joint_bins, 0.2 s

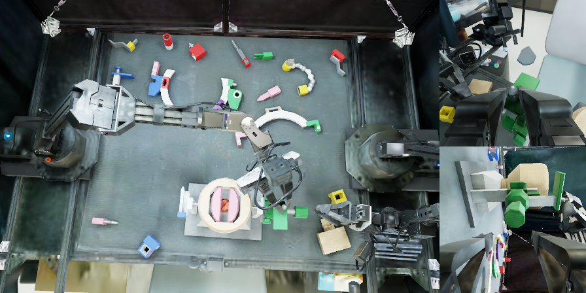R joints 93 20 64 99 -90 -94, -164 -260 117, 9 99 -5, 4 4 100, 45. L joints 0 37 -29 -64 59 83, -172 -153 214, -78 -44 -45, -49 87 0, 12. Camera -254 -10 1008, 27 1 -96, 4 -100 0

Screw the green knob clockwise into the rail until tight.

121 130 129 115 127 128 195 128 128 128 128 128 128 0
